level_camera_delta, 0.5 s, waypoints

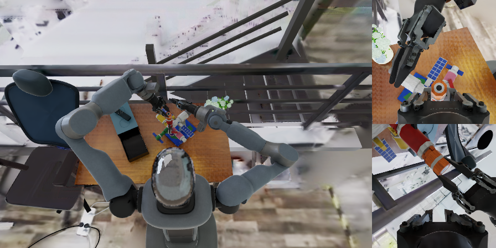R -79 992 696, -79 21 58, -55 -67 -51, 22. L -102 1047 633, 49 87 -10, -26 3 -97, 30. Camera 1370, 0 88 48, 100 0 0

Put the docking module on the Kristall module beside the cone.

R500500500500500500501 L500501500500501500511
